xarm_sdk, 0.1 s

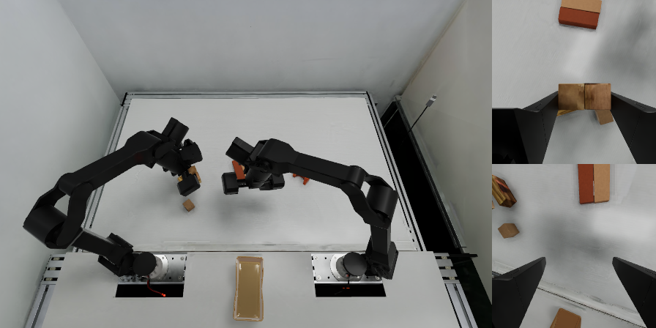R 212 6 107, 7 24 -97, 21 -95 -22, 86. L 271 195 101, 15 -30 -94, -90 -44 0, 53. Camera -119 10 828, 51 0 -86, 0 -100 0
right.set_servo_cartesian([212.2, 5.9, 107.1, -167.3, -6.6, 11.1])
right.set_gripper_position(849)
left.set_servo_cartesian([271.4, 194.6, 100.9, -179.9, -19.8, -64.1])
left.set_gripper_position(527)

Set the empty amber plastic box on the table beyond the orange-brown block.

right.set_servo_cartesian([139.5, 5.1, 105.6, -170.6, -7.5, 7.5])
right.set_gripper_position(850)
left.set_servo_cartesian([301.6, 130.1, 101.8, -179.6, -20.3, -67.9])
left.set_gripper_position(129)
